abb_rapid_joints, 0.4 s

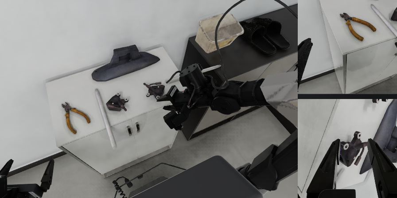R joints 25 97 -49 -4 11 -95, 334 -138 110, 52 49 -70, 61 37 70, 37. L joints 6 77 -5 -59 -27 7, 293 286 162, 90 -35 -26, -37 -93 0, 106. Camera 66 38 670, 47 -21 -86, -42 -91 0
T_ROB_R: MoveAbsJ [25.3,97.0,-49.4,-3.8,10.8,-95.3], vmax, fine, tool0;
T_ROB_R: g_MoveTo 37.3;
T_ROB_L: MoveAbsJ [6.4,76.7,-5.0,-58.6,-27.3,7.2], vmax, fine, tool0;
T_ROB_L: g_MoveTo 105.6;

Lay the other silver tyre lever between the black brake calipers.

T_ROB_R: MoveAbsJ [17.8,100.2,-67.2,20.7,4.7,-92.7], vmax, fine, tool0;
T_ROB_R: g_MoveTo 38.1;
T_ROB_L: g_MoveTo 106.0;
